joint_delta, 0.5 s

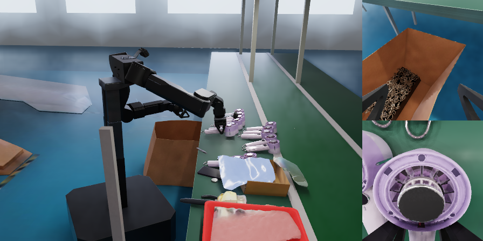R joints -61 49 77 -96 -101 -76 51, 561 -327 43, 12 -8 -99, -53 -85 0, 40. L joints 6 -8 0 87 1 0 -36, 611 268 -39, 84 8 -53, 2 -99 -12, 99. Torso joints 109. Base. Camera -438 -1901 784, 40 85 -34, 91 -42 0

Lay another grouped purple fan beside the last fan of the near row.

R521494490520501514485460 B500500500
